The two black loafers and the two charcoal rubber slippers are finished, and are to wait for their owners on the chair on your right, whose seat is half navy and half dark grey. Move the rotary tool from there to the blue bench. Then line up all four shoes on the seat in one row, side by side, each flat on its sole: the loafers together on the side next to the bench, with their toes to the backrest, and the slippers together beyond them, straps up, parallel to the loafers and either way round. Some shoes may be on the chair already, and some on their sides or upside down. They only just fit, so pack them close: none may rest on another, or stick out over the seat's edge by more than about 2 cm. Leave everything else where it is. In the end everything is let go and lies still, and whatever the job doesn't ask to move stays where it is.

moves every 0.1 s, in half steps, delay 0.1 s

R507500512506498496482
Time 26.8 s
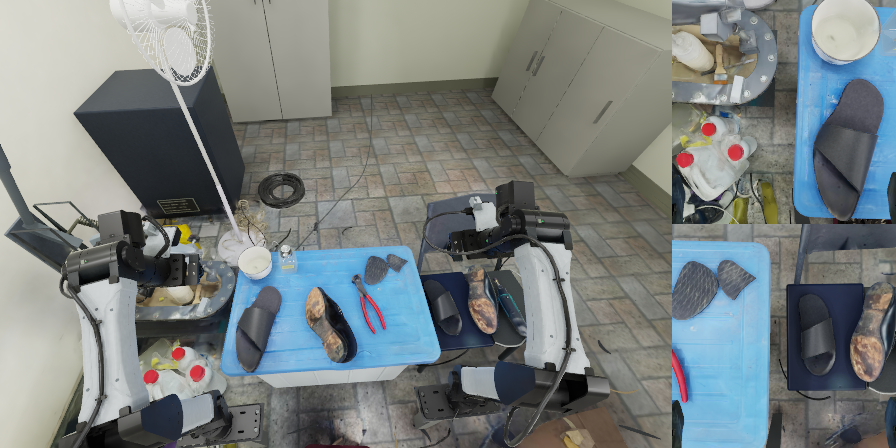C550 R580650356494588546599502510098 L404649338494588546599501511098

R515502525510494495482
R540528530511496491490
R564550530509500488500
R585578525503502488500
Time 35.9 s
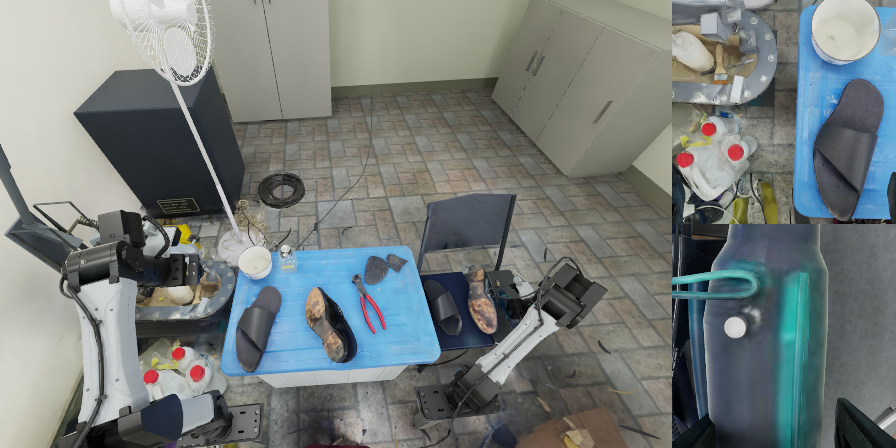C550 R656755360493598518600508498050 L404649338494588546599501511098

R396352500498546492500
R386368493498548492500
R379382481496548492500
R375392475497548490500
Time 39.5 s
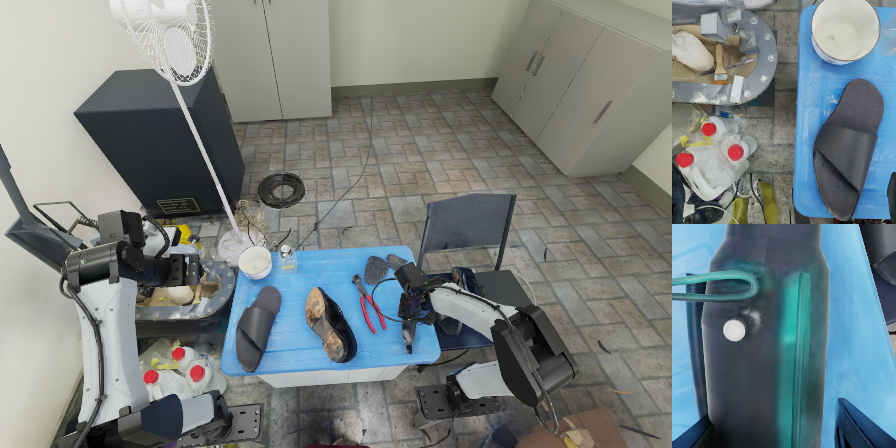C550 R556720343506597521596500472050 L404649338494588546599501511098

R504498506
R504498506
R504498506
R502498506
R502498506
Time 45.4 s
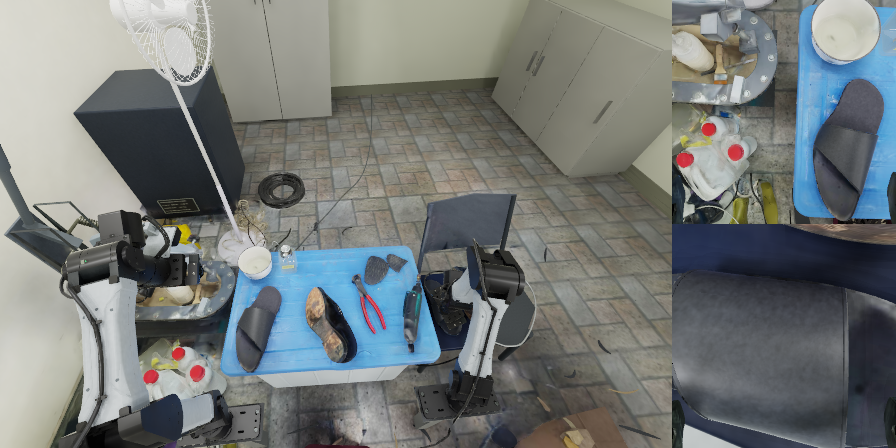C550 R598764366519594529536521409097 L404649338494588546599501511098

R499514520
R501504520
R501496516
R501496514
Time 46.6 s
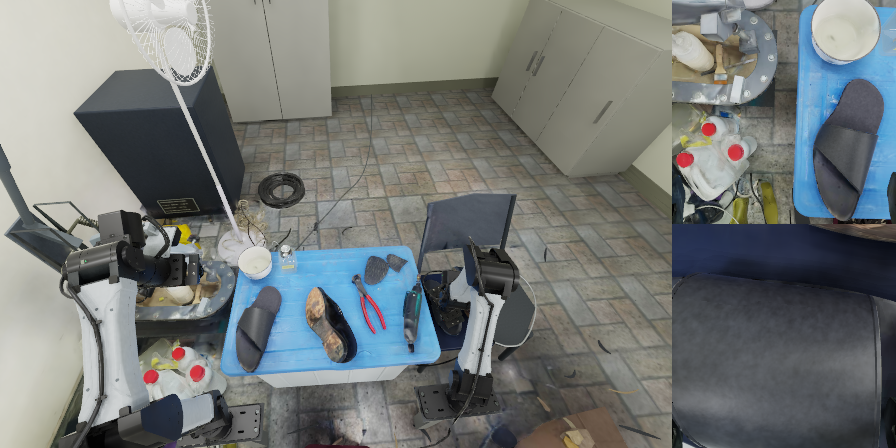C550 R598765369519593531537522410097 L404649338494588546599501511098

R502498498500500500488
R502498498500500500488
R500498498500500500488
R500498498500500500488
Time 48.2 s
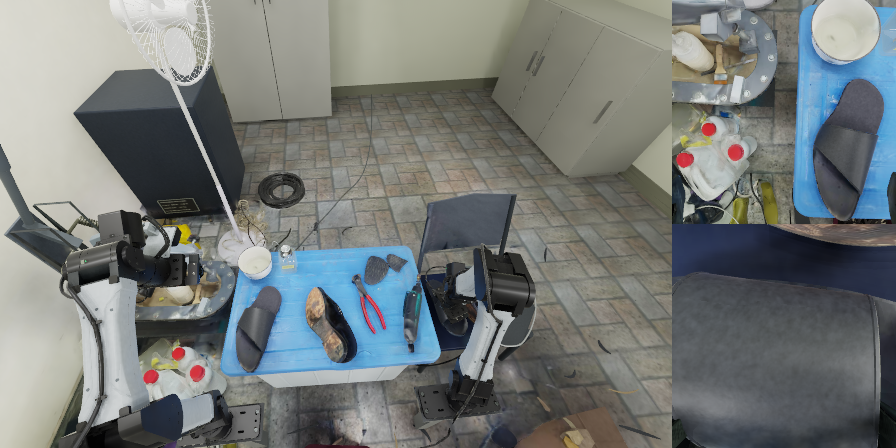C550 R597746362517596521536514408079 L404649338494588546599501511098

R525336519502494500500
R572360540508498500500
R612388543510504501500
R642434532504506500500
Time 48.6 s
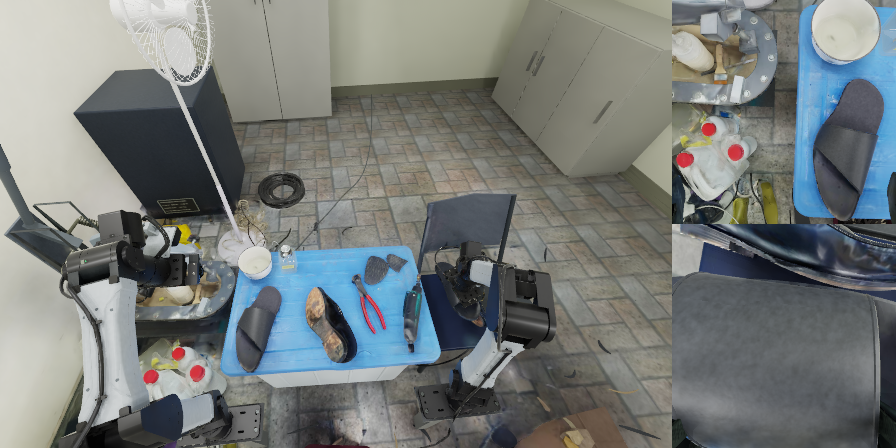C550 R607723370520594527534520408079 L404649338494588546599501511098

R647464527500504502500
R647494529498500502500
R646506533500496502500
R650518537506494500500
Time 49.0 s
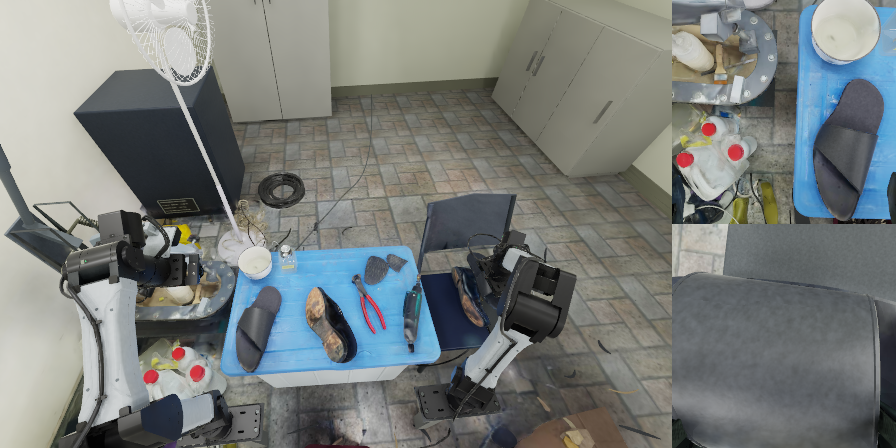C550 R634721373522594525526519405079 L404649338494588546599501511098

R654524543510492497500
R644550545510490495500
R636568546512490495500
R616588541510490495500
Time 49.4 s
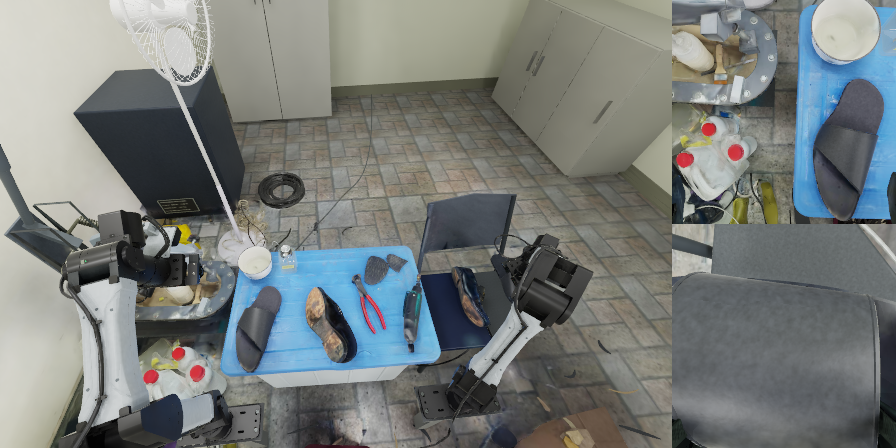C550 R655729375523594524524519405079 L404649338494588546599501511098

R602600534510490497500
R584590531510492495500
R576578533512494495500
R550556529510494495500
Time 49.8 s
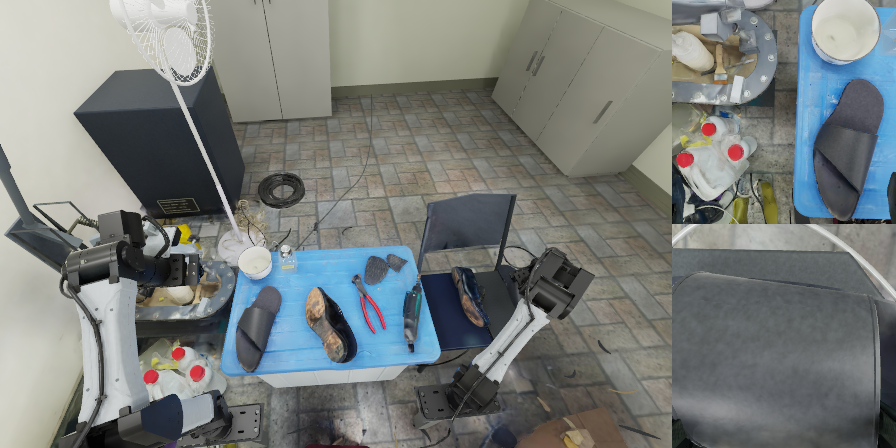C550 R670751376521595523524518405079 L404649338494588546599501511098

R531542526510494497500
R517516523510494497500
R515498523510494497500
R517488525510494497500
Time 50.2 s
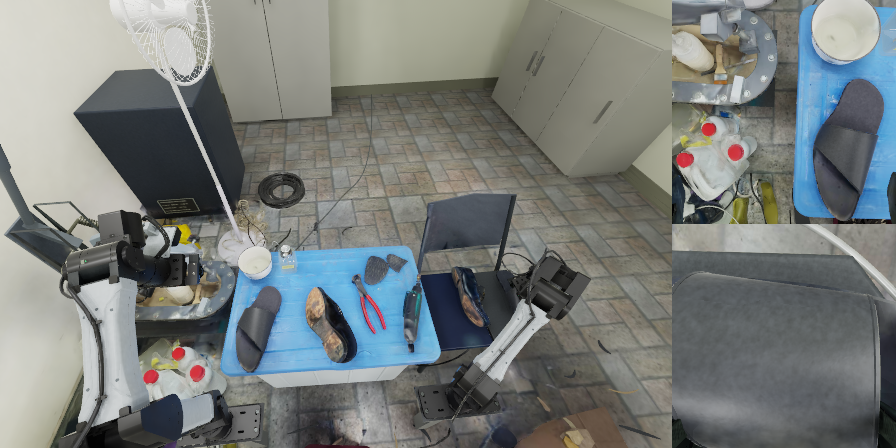C550 R671758376521595523525518405079 L404649338494588546599501511098

R517486523510494495500
R517486523510496497500
R515488521510496497500
R513488519508496496500
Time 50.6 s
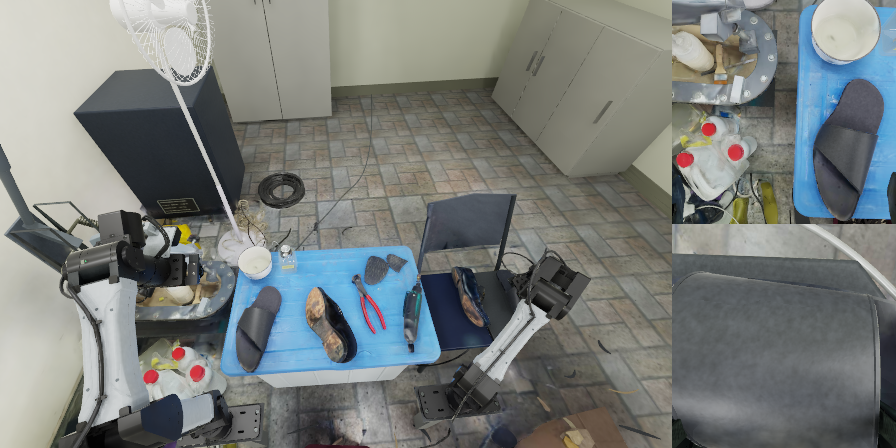C550 R672757378521594525526519405079 L404649338494588546599501511098

R509494513506498498500
R506498504
hold
R500504496
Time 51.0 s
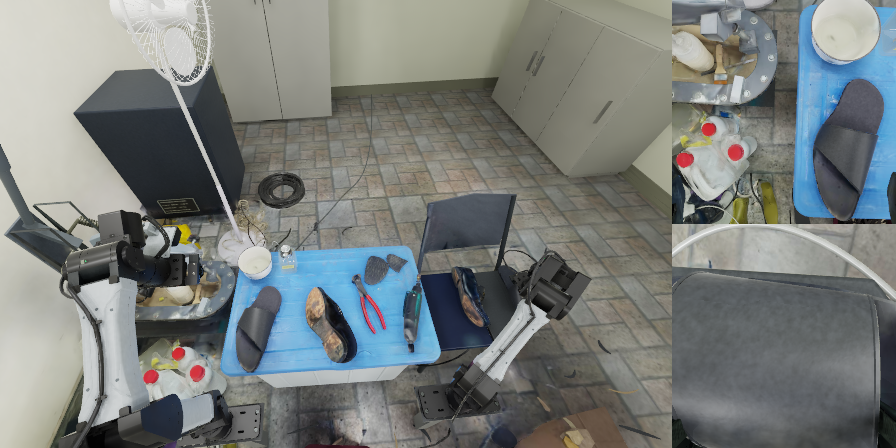C550 R674756380522593528527522406079 L404649338494588546599501511098

R498504496
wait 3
R502512502
R504520506500500498500
R504534508
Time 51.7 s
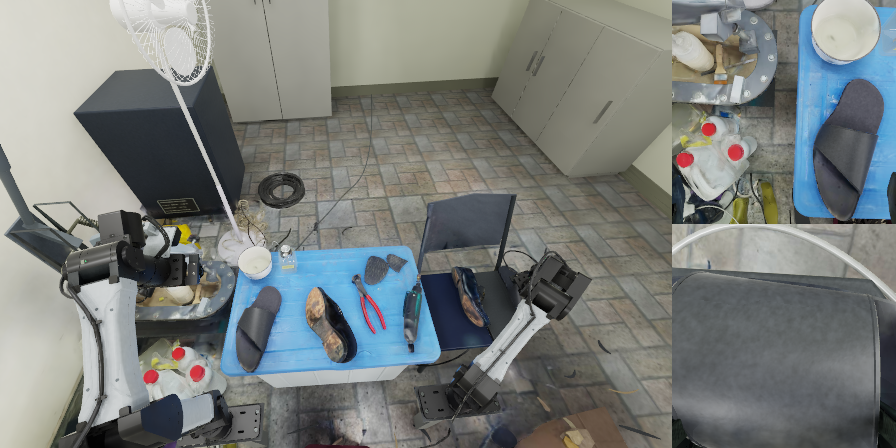C550 R674758380522593528527522406079 L404649338494588546599501511098

R504540506
R502536506
R502526506500500498500
R504510508
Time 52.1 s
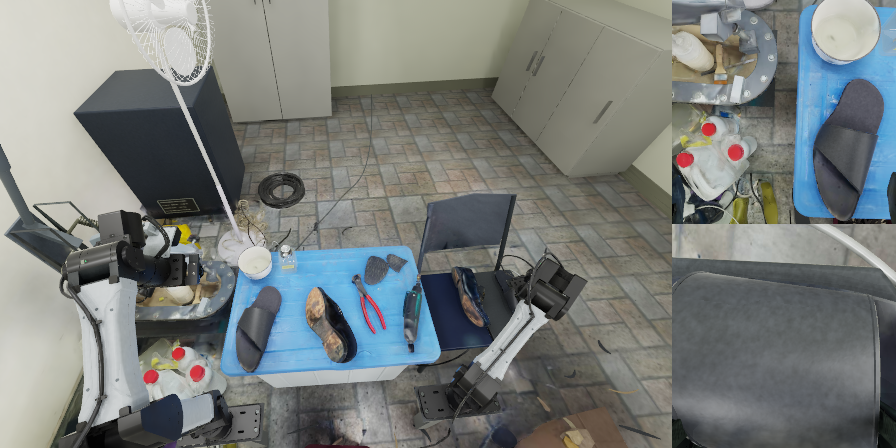C550 R673765379521594527527521406079 L404649338494588546599501511098

R508498508
R508494508
R504496506
R502498504
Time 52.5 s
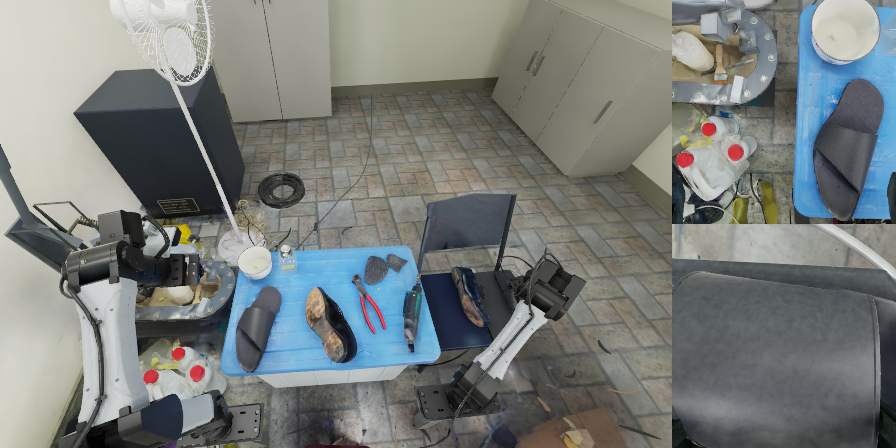C550 R674765379521594528527522406079 L404649338494588546599501511098

R502498504
hold
hold
hold
hold
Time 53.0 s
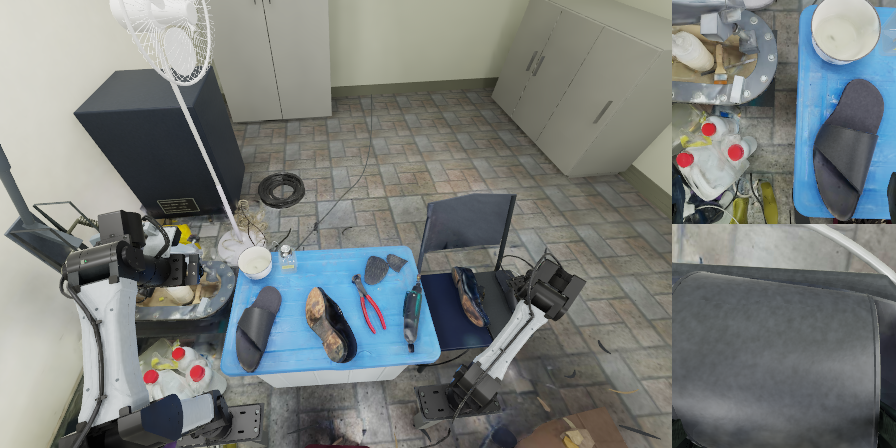C550 R674765380522593528527522406079 L404649338494588546599501511098

hold
R500500500500500500521
R500500500500500500521
R500500498500500500513
R494504494
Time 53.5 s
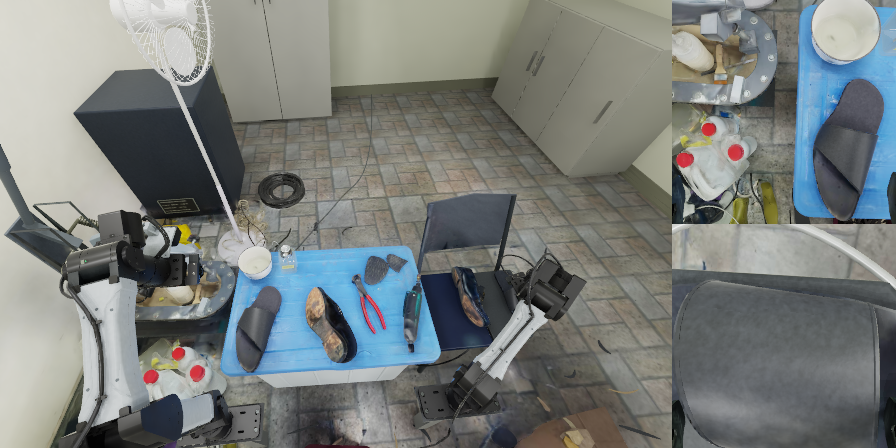C550 R675764381523593529527523406097 L404649338494588546599501511098

R489500489496500504500
R487496487496500506500
R481480481494500506500
R477462475494498508500
R468438460486488507500
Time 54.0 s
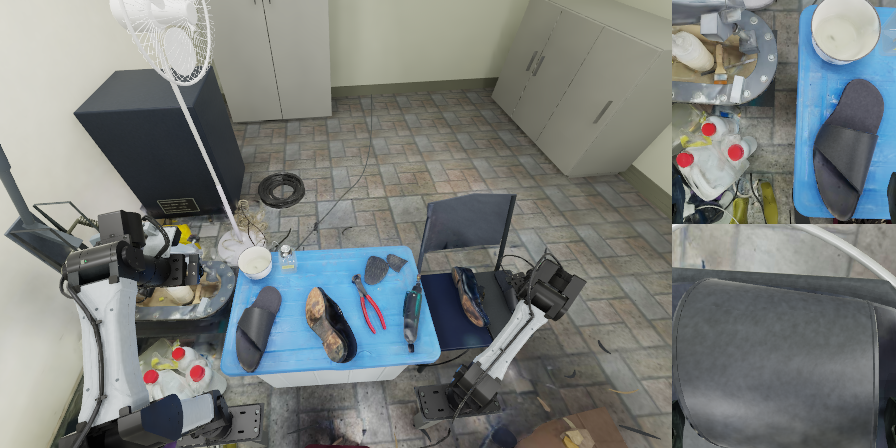C550 R674765380522594528527522406097 L404649338494588546599501511098

R471410454482478507500
R451386455474454504500
R431380452468432504500
R399398448459414508500
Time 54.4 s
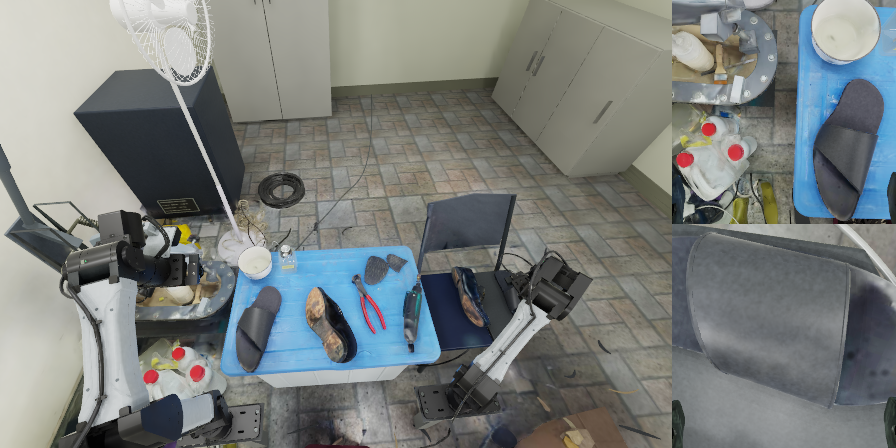C550 R668753374515596521542513410097 L404649338494588546599501511098

R379416449455404509500
R360440456455396513500
R356450455455392517500
R364460454459394520500
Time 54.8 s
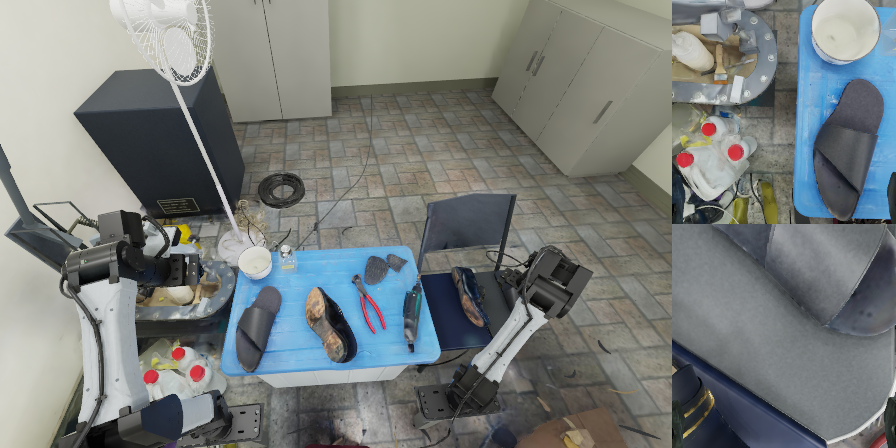C550 R654743371507599510574502433097 L404649338494588546599501511098

R375462451461398520500
R385468453465408518500
R392472458469418518500
R412476467477436517500
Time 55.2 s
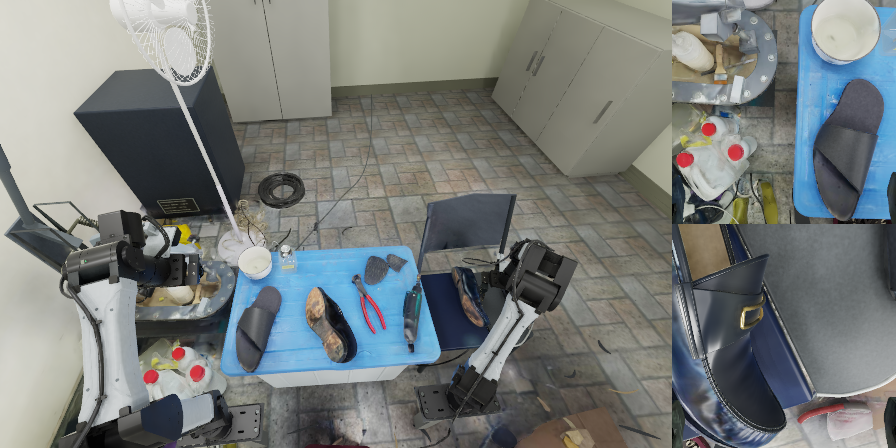C550 R635741369498600494598501481097 L404649338494588546599501511098

R428476472481452513500
R453476473487472509500
R469474474490484507500
R479474475492492506500
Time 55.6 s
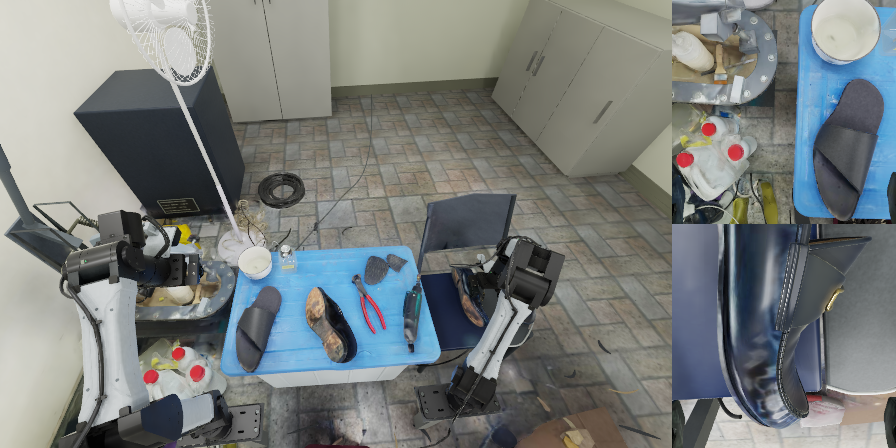C550 R628741368496599488600504499097 L404649338494588546599501511098

R483474477494496504500
R485474479494496504500
R483474479496498504500
R487476483496498504500
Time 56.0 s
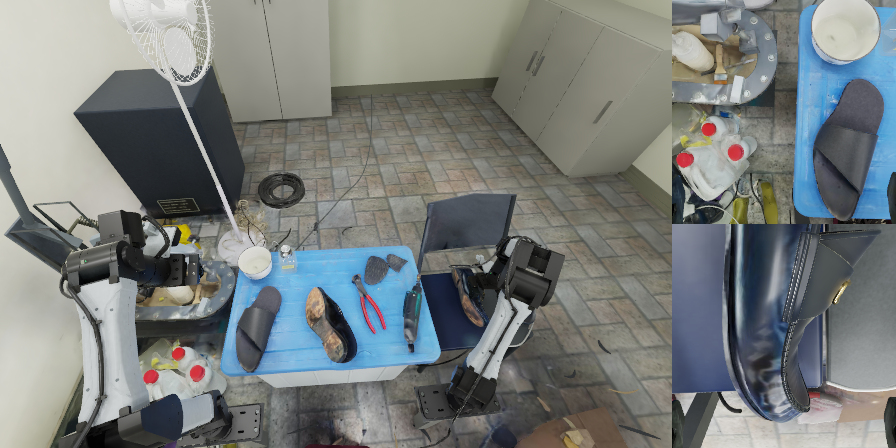C550 R628740367496599487600504501097 L404649338494588546599501511098

R489486487
R492496492
R494504496
R496504498
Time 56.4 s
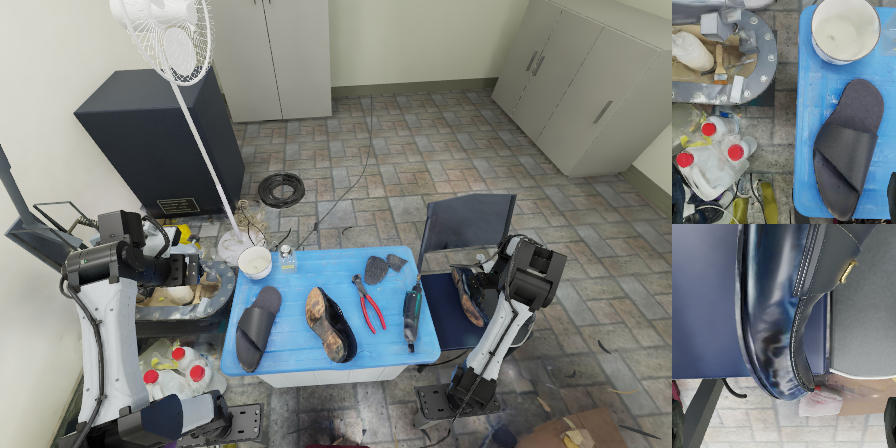C550 R627737365495599485600505501097 L404649338494588546599501511098

hold
hold
hold
hold
R510506505500502492481
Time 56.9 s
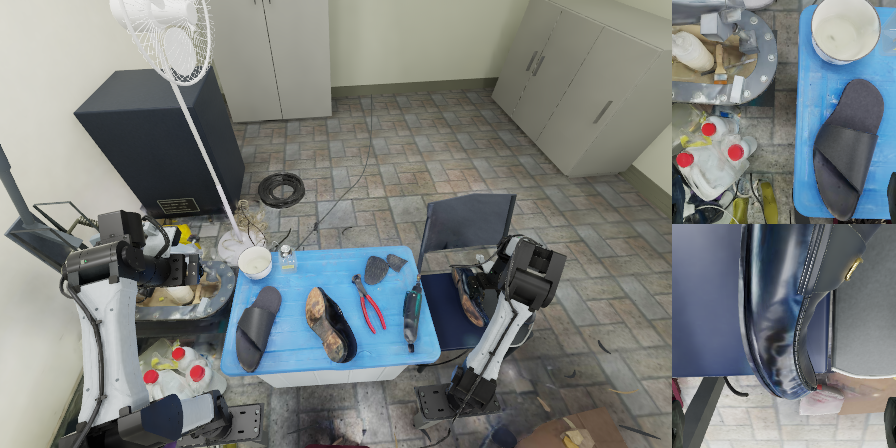C550 R626738365495599485600506502097 L404649338494588546599501511098

R518508507501502484481
R519516515504502474489
R517522523506500468500
R505540520508498474500
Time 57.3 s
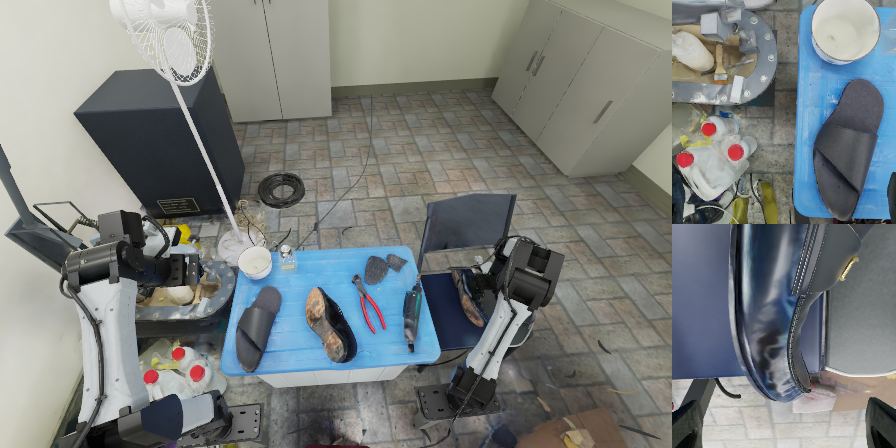C550 R626740365502599483600499504079 L404649338494588546599501511098

R497552516507496480500
R502568504507500488500
R510578497502504492500
R513582491500506496500
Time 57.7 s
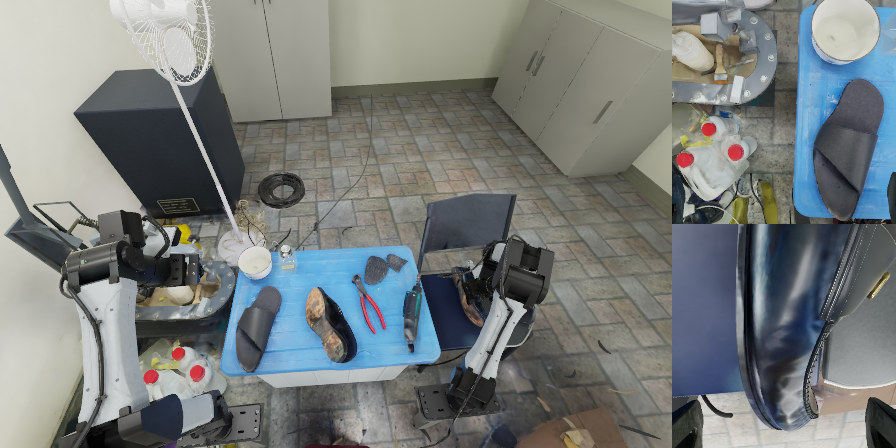C550 R624746365508598485599493508079 L404649338494588546599501511098

R509582483496506500500
R505568480496506502500
R507554482496504500500
R509538488
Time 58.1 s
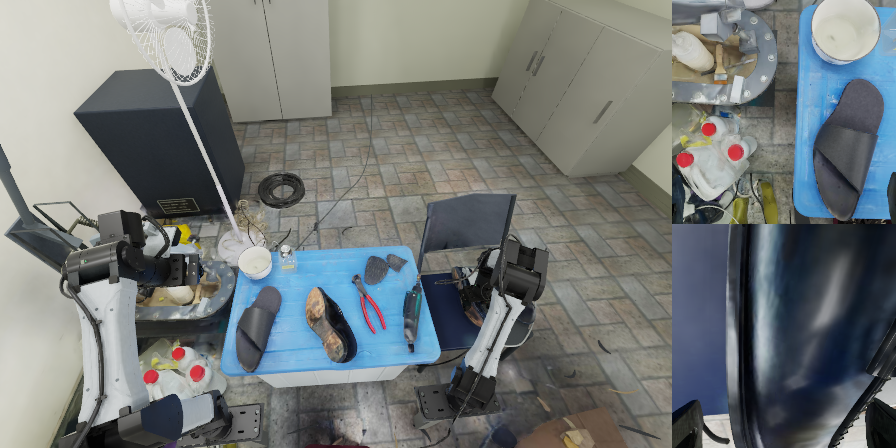C550 R624756363508598483599493508079 L404649338494588546599501511098

R509530490
R506526492
R507524490
R507524488
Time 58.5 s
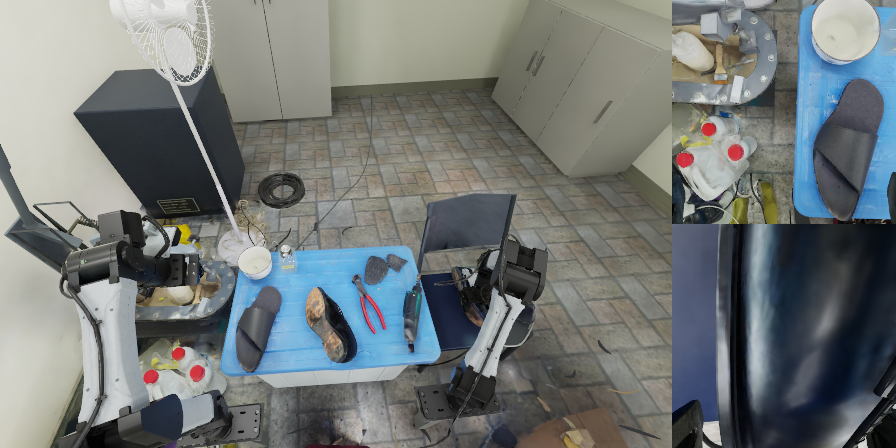C550 R624757363509598483599492507079 L404649338494588546599501511098

R505520490
R504512494
R502504500
hold
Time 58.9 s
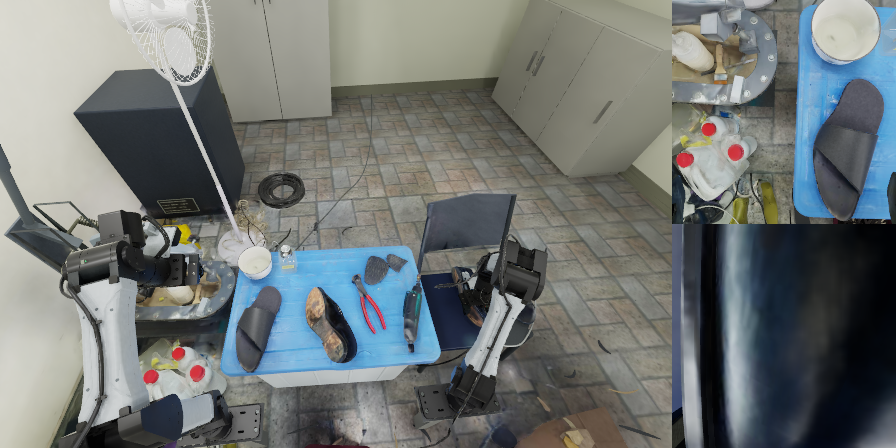C550 R625759361508598481600493507079 L404649338494588546599501511098

R500500502500502500460
R500500500500502500460
R500498500500502500460
R498500502500502502460
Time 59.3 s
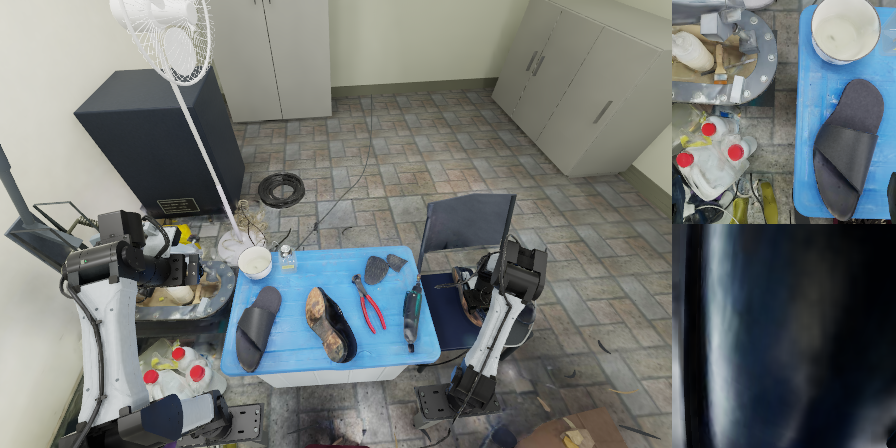C550 R625759361509598481599492506044 L404649338494588546599501511098

R498500502500502502460
R498500502500502502460
R494490494498500504490 L509496511506500498500
R491480485494500506490 L519490519510500497500
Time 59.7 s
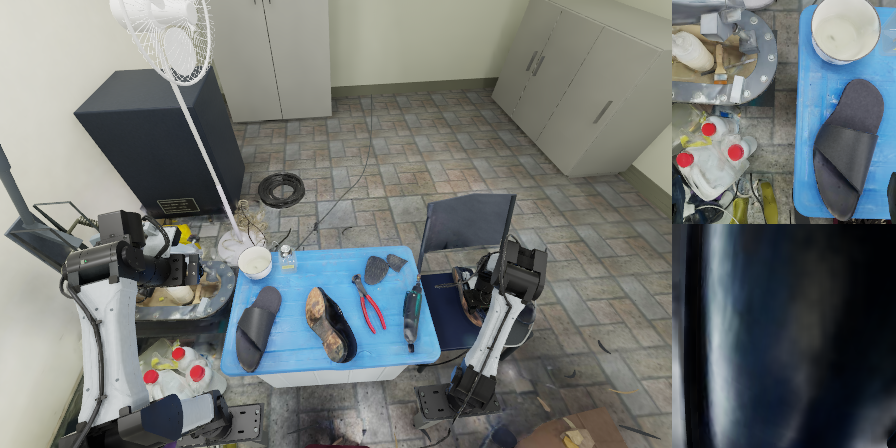C550 R625759361509598481600492506044 L404649338494588546599501511098

R489460481492500506490 L558486531518508493500
R487438479490500507490 L594484542525518489500
R482410497504500506490 L632480544529528484500
R481382519516500507490 L648476547531530480500
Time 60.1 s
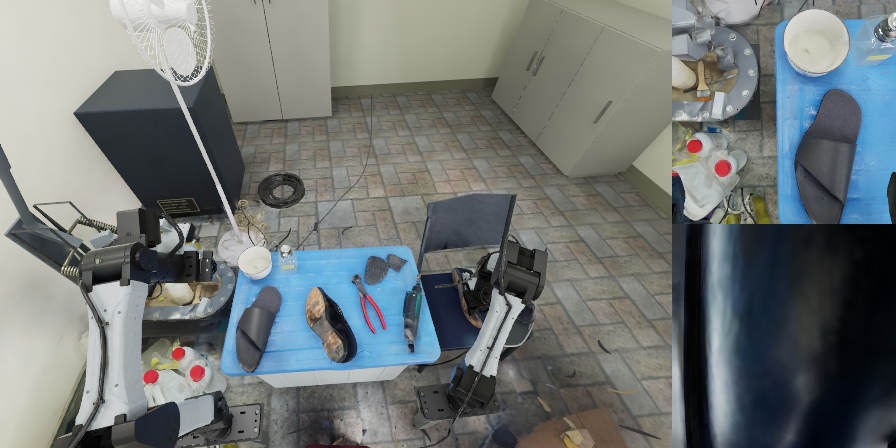C550 R623757358506597476600495505044 L417648343502585553600497500098

R456352531534496506490 L657474549529532476500
R432336538546494509490 L661474552528530472500
R404330524549490511490 L659474551526526469500
R387336521551486515490 L661478554522524467500
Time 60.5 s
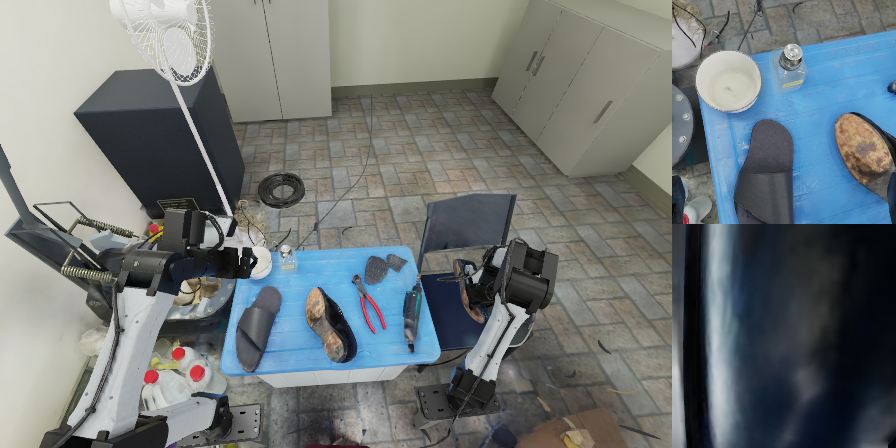C550 R616737359503599490600497505044 L443646348523576561597488478098

R381344519553484519490 L663482556518522465500
R381348517553482521490 L665484556514520463500
R380346527557480523490 L665482554512518461500
R378344537563476526490 L667480550510516461500
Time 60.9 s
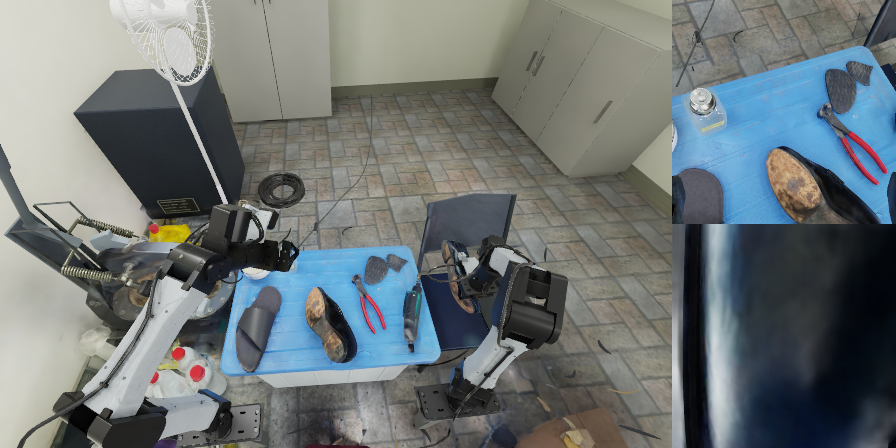C550 R599716358495599511599503514044 L469645354542568560590476464098

R367346546572468528490 L665478548508514460500
R357348550578464533490 L666474544506512460500
R341354549586454537490 L652466541506510462500
R330356556594446540490 L640464536508510466500
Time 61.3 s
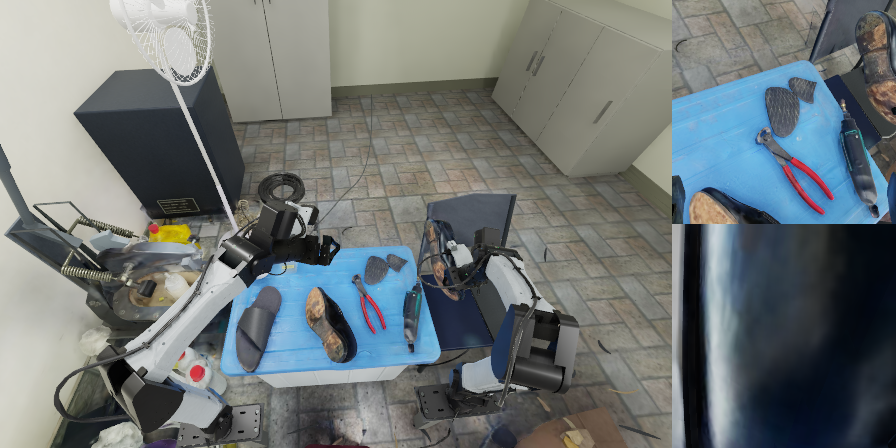C550 R579698361480591535595509530044 L494648360556562555583463457098

R321368552596438544490 L613470529506508472500
R315372547597432548490 L593478523505508480500
R324390536587432547490 L559478515505504484500
R334400524582434545490 L535476512505502488500
